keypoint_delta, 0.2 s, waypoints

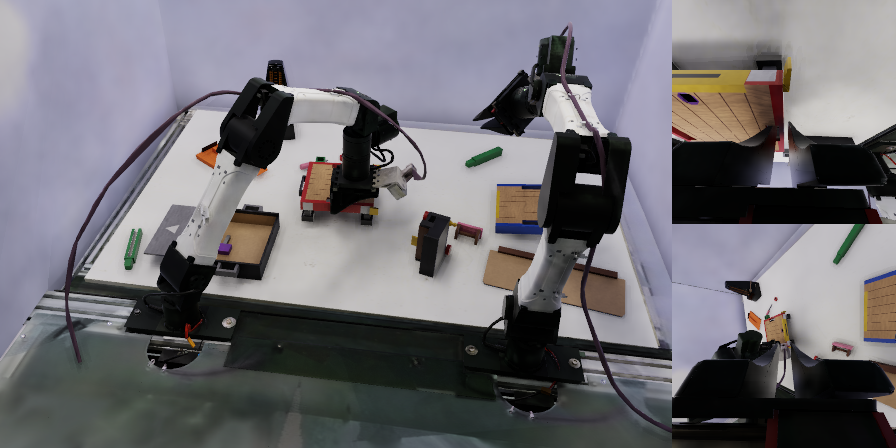R 294 599 1057, -30 52 80, 67 71 -22, 18. L 8 815 1054, 0 100 1, -9 1 -100, 16. Camera 863, 0 63 77, 100 0 0

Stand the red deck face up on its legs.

R500500500497497501503503499 L501497500499500493500500503
